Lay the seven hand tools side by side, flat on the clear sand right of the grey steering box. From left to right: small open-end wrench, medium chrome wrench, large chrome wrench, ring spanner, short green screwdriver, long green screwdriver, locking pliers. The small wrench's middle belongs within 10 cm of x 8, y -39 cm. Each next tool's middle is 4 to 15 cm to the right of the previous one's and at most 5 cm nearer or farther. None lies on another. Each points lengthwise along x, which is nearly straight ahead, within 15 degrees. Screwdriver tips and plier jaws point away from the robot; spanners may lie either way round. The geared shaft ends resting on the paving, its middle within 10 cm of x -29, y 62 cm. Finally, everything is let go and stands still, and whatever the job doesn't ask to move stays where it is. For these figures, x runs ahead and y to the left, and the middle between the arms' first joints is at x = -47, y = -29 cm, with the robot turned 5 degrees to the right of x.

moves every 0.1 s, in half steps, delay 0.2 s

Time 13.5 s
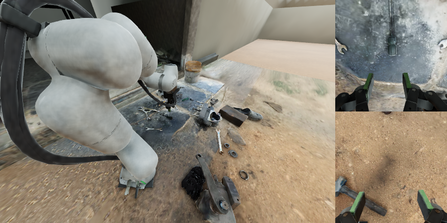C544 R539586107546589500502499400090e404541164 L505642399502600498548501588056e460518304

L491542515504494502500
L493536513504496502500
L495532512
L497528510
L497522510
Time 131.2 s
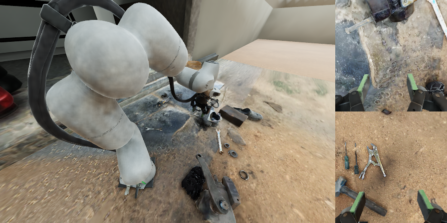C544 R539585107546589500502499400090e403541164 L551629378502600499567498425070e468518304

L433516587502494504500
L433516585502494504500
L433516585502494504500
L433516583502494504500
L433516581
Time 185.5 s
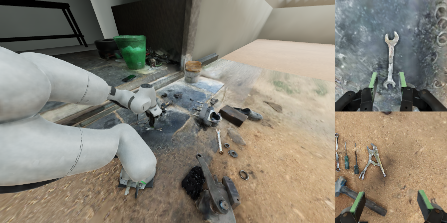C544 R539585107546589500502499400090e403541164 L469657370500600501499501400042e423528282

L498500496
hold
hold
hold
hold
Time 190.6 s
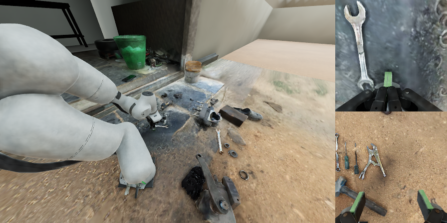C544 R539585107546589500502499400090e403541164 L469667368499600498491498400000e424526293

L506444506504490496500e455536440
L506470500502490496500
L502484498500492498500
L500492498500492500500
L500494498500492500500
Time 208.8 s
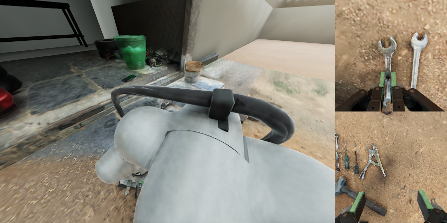C544 R539585107546589500502499400090e403541164 L596679232498600502509502400013e511541266

L523526494
L521522494
L521518494
L521516494
L521514494
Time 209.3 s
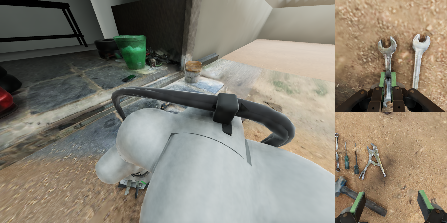C544 R539585107546589500502499400090e403541164 L596681232498600502509502400013e512542265

L521514494
L516514495
L510512497
L504506496
L502502496
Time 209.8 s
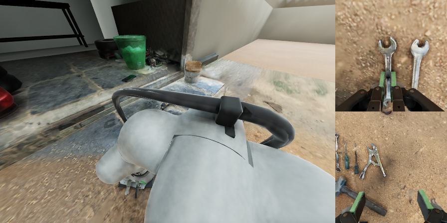C544 R539585107546589500502499400090e403541164 L599683232500600501509501400013e513543265

L500502496
hold
hold
hold
hold
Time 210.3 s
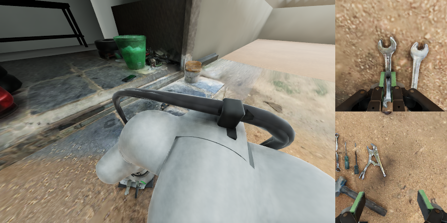C544 R539585107546589500502499400090e403541164 L599683231500600500510500401013e514544265

L498504500500502500518
L498506500500502500518
L498506500500502500518
L498502502502502500510
L500472506
L499442508
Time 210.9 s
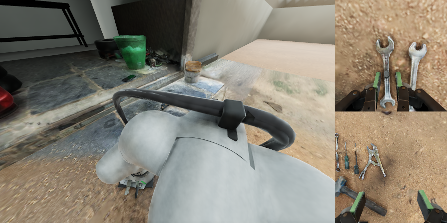C544 R539585107546589500502499400090e403541164 L599683230501600499510499400031e513543265

L504418524502500502500
L503398540
L503400566504490504515
L503408585504484504515
L504428599504476504512
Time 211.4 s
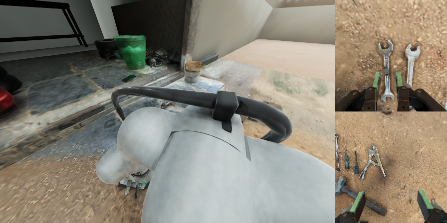C544 R539585107546589500502499400090e403541164 L603674232502600498511498401033e512541267

L500442604504470506500
L496454606504466506500
L492460604502462506500
L488462601502462506500
L484464601502460506500
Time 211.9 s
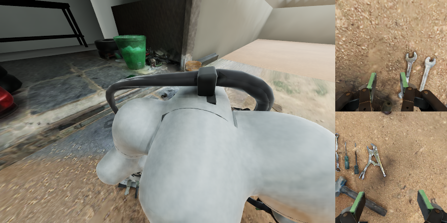C544 R539585107546589500502499400090e403541164 L609665250503600499526499403046e509537273

L482464599502460506500
L478466599500460506500
L474466600499460508500
L472468600499460508500
L470470600500460506500
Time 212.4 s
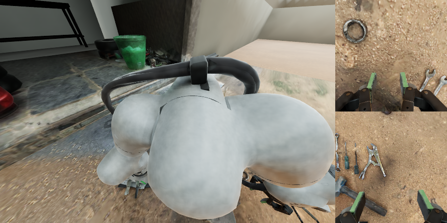C544 R539585107546589500502499400090e403541164 L612662270503600500548499412046e509535279

L468472598500460506500
L464474595498460506500
L464474595498460506500
L464476595498460506500
L464476593498460506500
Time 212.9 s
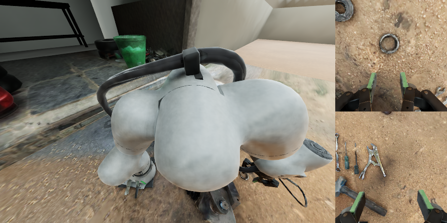C544 R539585107546589500502499400090e403541164 L612660289502600501566499425046e509534283

L465478591498460506500
L465480591498460506500
L467482590498460506500
L467484590498460506500
L469486590498460506500
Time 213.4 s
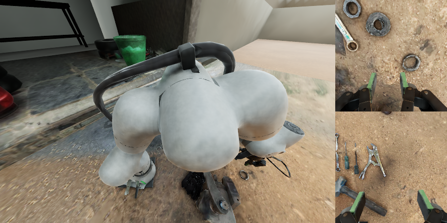C544 R539585107546589500502499400090e403541164 L611660306502600501579499439046e509533287

L471488590498460506500
L475492590498460506500
L479496591498460506500
L483500591498460506500
L487502593498460506500
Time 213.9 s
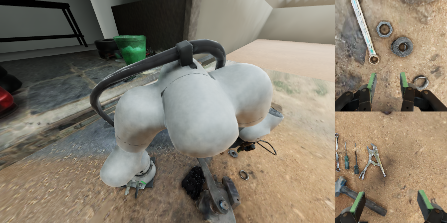C544 R539585107546589500502499400090e403541164 L608659325503600501591498458046e510533292

L491508592498466506500
L493512586498472506500
L493510562498480506500
L494514548498488506500
L495516536498492506500
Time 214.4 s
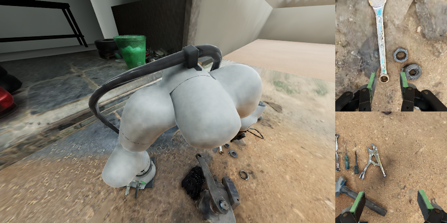C544 R539585107546589500502499400090e403541164 L607662342503600501597498475046e513536296

L495516532498496506500
L496516530498498506500
L496510524
L497510516e507508519
L497508510e505506516
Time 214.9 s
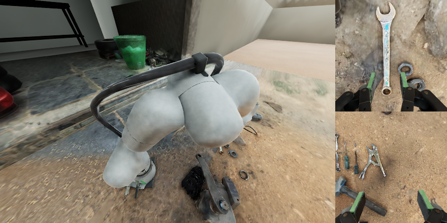C544 R539585107546589500502499400090e403541164 L607666348501600501597499478046e517539298

L498508506
L495508508
L497508508
L498506506
L500500506
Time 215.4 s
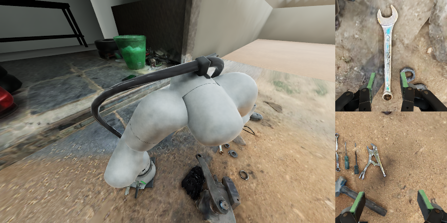C544 R539585107546589500502499400090e403541164 L607670349500600500598500478046e519541299

L502496506
L502492504
L502492504
L500492504
L500492504
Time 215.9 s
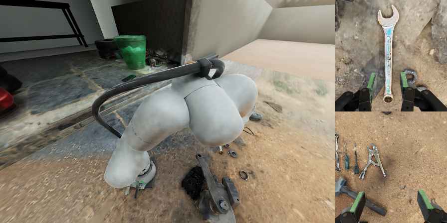C544 R539585107546589500502499400090e403541164 L607671350500600500597500478046e520542300

L498494502
L498494498
L496496496
L496496496
L496496498
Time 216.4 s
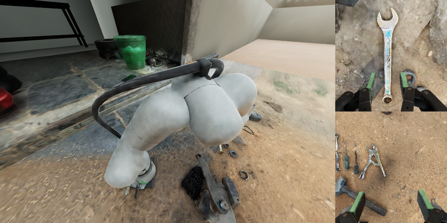C544 R539585107546589500502499400090e403541164 L607670350500600500598500478046e520542300

L494496498
L494496498
L494496498
L494496498
L494496498
L494498500
L496500500
L496500502
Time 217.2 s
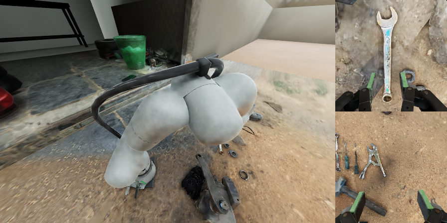C544 R539585107546589500502499400090e403541164 L607670350500600500598500478046e519542300

L496502502
L496502502
hold
hold
hold
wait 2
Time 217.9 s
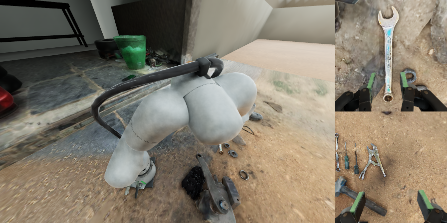C544 R539585107546589500502499400090e403541164 L606670350499600500597501478046e520542300

L500516506
L501532510500502498500
L501546512500504498500
L507556513502506498500
L513560511502504496500
L517558507
L520550506
L522542506
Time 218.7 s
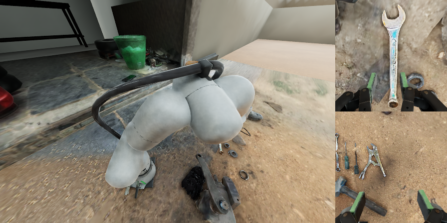C544 R539585107546589500502499400090e403541164 L604676351497600500597502476046e521543301

L522536506500500494500
L524532506500500494500
L524530506500500494500
L523528508500500494500
L525526508500500494500
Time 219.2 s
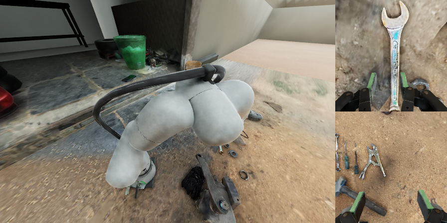C544 R539585107546589500502499400090e403541164 L603680351497600500597503475046e523546301

L525526508500500494500
L527524508501500492490
L528526506501500492490
L526526506501500492488
L521528508
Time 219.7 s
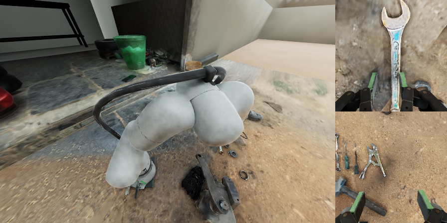C544 R539585107546589500502499400090e403541164 L604682351497600500597502475036e523546302

L521526508500498494490
L519526508500498496494
L519522510500498496490
L517520509500498496495
L517518509500498496491
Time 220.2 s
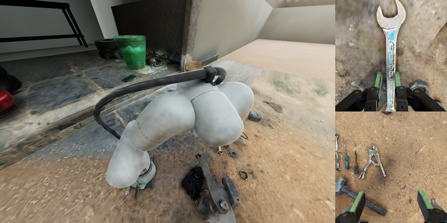C544 R539585107546589500502499400090e403541164 L604682350498600500597502475025e524546302

L517516509500498496495
L517516509500498496479
L515518507500498496483
L513520507500498498484
L511522507500498498485
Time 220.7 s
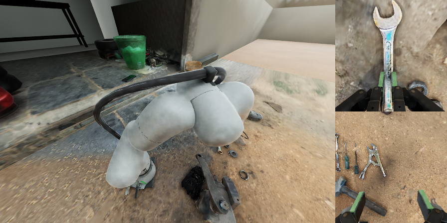C544 R539585107546589500502499400090e403541164 L605681351499600500597501474015e524546302

L507520507500498498491e512516501
L508518505
L508518505
L508518505
L508518505
L508518505
L508518505
L508518505
L508494505
L508468505
L508438503
L508412499
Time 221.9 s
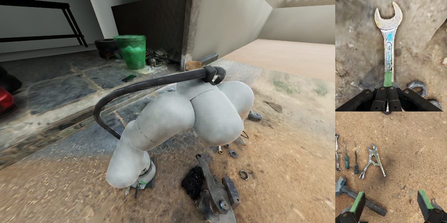C544 R539585107546589500502499400090e403541164 L605681351499600500597501475000e523545302

L504424494
L501446492
L497474492
L493492493
L492500495
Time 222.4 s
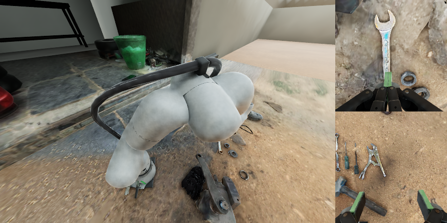C544 R539585107546589500502499400090e403541164 L607670352502600499597498474000e519542301

L492498495
L496498498
hold
hold
hold
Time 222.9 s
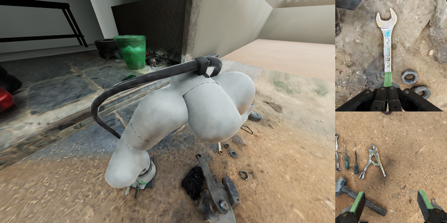C544 R539585107546589500502499400090e403541164 L606670351500600500597500475000e519541301

hold
hold
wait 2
L498504496500502500530
L499508492500502500530
L497512488500502500527
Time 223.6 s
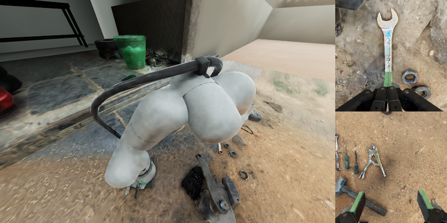C544 R539585107546589500502499400090e403541164 L606670351500600500597500475003e519541300

L497516486500504500518
L497518484500504500508
L497518486
L499520486
L501520488
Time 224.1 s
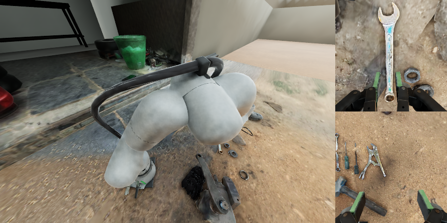C544 R539585107546589500502499400090e403541164 L604672349498600500597502474030e519541300

L505518490
L508520495500502494500
L510524499502502494500
L512528501502502494500
L512530501502500494500
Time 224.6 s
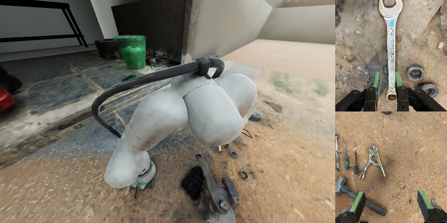C544 R539585107546589500502499400090e403541164 L603674347497600499596503474030e519542299

L514532503501500492500
L516528503501500492500
L516528501501500492500
L516528501499500492500
L516528501499500492500
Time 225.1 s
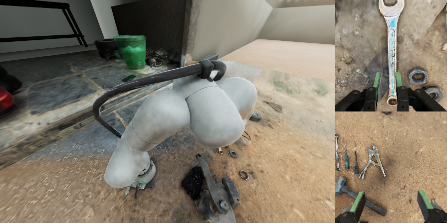C544 R539585107546589500502499400090e403541164 L603677347496600501596504473030e521543299

L516530501499500492500
L518530503499500492500
L518530503499500492500
L518528503497500492500
L518526503497500492500
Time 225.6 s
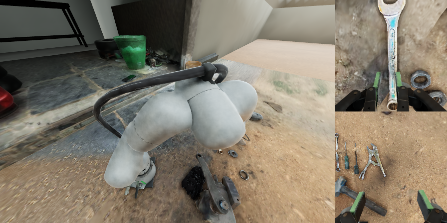C544 R539585107546589500502499400090e403541164 L602680347496600501596504473030e522544299

L520522504497500490500
L522520504499500490500
L520522504499500492500
L518524503499500492500
L518524505497500492500
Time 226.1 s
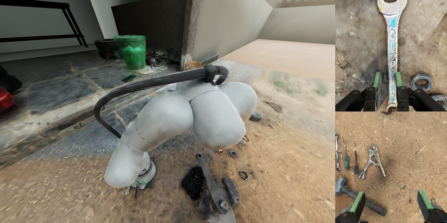C544 R539585107546589500502499400090e403541164 L602682347496600501596504474030e523545299

L518524505497500492500
L518524505497502492500
L518526505499502492500
L518524505499502492500
L518524505499502492500
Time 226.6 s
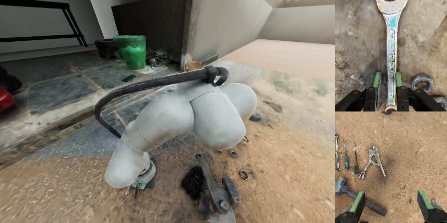C544 R539585107546589500502499400090e403541164 L602683346497600501597504474030e523546299

L500500500500500500500
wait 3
L506502498498500496500
L512504495497502492500
L512506495497502492500
L512508497497502492500
L512508497497502492491
L512508497497502492491
L512508497497502492472
L512508499498502494480
L510508501498502494481
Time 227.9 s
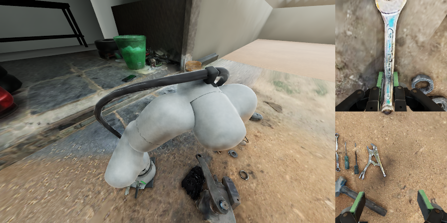C544 R539585107546589500502499400090e403541164 L603683346497600501597503474019e523546299

L506508500498500496481
L504508500498500496482
L504508500
L502508500
L502508500
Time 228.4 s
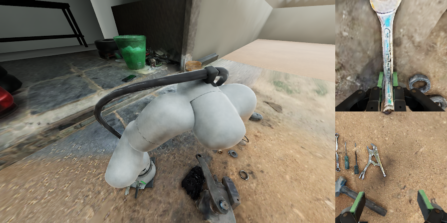C544 R539585107546589500502499400090e403541164 L604683346499600500596501474018e523546300

L502508500
L500480500
L500452500
L504420502
L506388506500502500490
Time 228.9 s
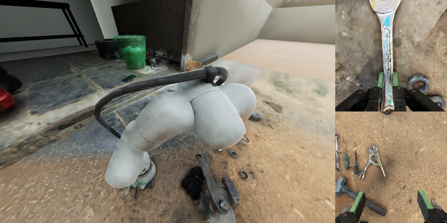C544 R539585107546589500502499400090e403541164 L604682346501600500596499474018e522544300

L498400504
L492424501
L488454499502502506490
L484476497503500508490
L482484499503500508490
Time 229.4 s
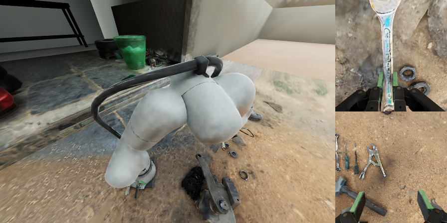C544 R539585107546589500502499400090e403541164 L607671347504600499596496473018e518541300

L484484499503500508490
L490482499502498506490
L494484500
L498488500
L500494502
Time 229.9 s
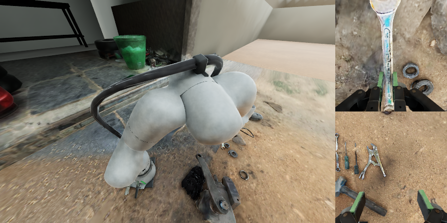C544 R539585107546589500502499400090e403541164 L605670347500600500596500472018e518540299

hold
hold
hold
hold
hold
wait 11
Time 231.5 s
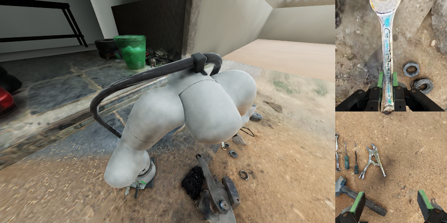C544 R539585107546589500502499400090e403541164 L604669347499600500596501473018e516539299

hold
L503476482500504498490
L501452464500508498490
L499438442500516498490
L492428421500520500490
L481432408498522500490
L476440404498522500490
L470450401498524502490
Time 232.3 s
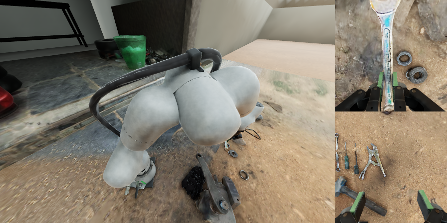C544 R539585107546589500502499400090e403541164 L607661336500600501593500462018e512535296

L470456401498524502490
L470458401500524502490
L472460401500524500490
L472460401500524500490
L472460403498524500490
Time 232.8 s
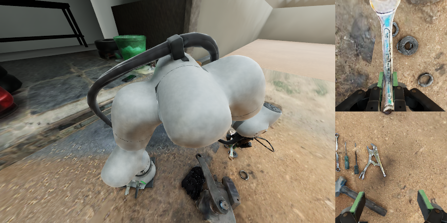C544 R539585107546589500502499400090e403541164 L605654318500600501585500448018e505530293

L472462403498524502490
L471464405498524502490
L473466406500524502490
L475466406500524500490
L475468406500524500490
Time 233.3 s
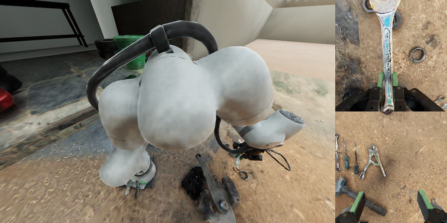C544 R539585107546589500502499400090e403541164 L604649300500600500576500435018e499527290

L475468406500524502490
L473470406500524502490
L475474406500524502490
L477476408500524500490
L475480408500526500490
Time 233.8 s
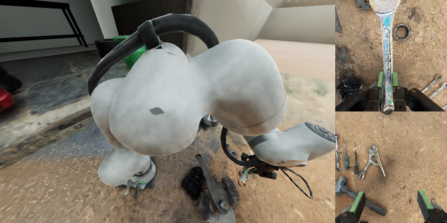C544 R539585107546589500502499400090e403541164 L602645283500600500566500425018e496525288

L475484408500526502490
L475488408500526502490
L475494410502528502490
L477498410502528502490
L479500410502528502490
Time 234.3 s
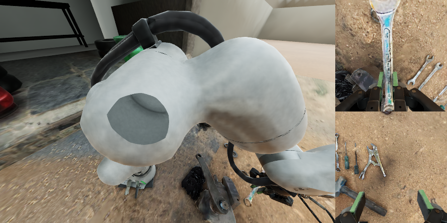C544 R539585107546589500502499400090e403541164 L599644263500600500553499415018e494525284

L481506410500530500490
L485514413502530500490
L489520413502530500490
L491528413502530500490
L493534411500530500490
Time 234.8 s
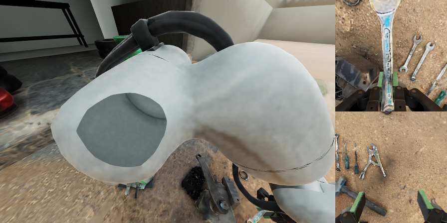C544 R539585107546589500502499400090e403541164 L594645247500600500541500409018e494525281

L495538411500530498490
L497544413500530498490
L499548414500530496490
L499550414500530496490
L499554416500528496490
